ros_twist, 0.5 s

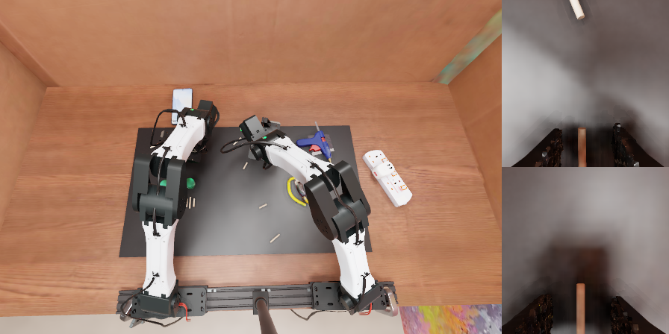R 461 -42 18, 39 -11 -91, -23 -97 2, 35. L 454 234 20, 3 43 -90, 99 -12 -2, 30. Camera 80 33 853, 36 -2 -93, -3 -100 1

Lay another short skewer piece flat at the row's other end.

right_twist: {linear: {x: -0.002, y: -0.002, z: -0.003}, angular: {x: 0.01, y: 0.02, z: 0.00}}
right_gripper: {position: 0.036}
left_twist: {linear: {x: 0.002, y: 0.000, z: 0.011}, angular: {x: 0.00, y: -0.02, z: 0.00}}
left_gripper: {position: 0.000}
